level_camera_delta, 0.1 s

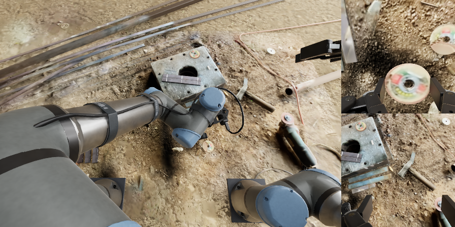R 381 335 297, 0 89 46, 100 -1 2, 88. L 124 727 221, 0 100 0, 21 0 -98, 61. Camera 813, 0 92 38, 100 0 0

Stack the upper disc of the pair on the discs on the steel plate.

L503454557500500500489
